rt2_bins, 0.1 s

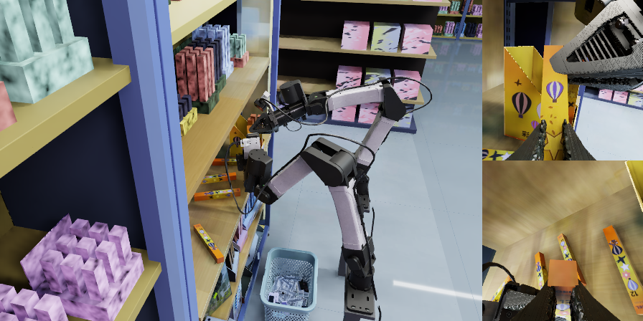R 401 -125 154, 83 42 -36, 9 -75 -66, 12. L 392 -83 115, 24 -96 12, -97 -23 11, 13. Camera 147 1055 783, 21 -82 -53, -97 -24 0

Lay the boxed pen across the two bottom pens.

0 128 128 128 128 128 128 255 126 128 128 128 128 128 242
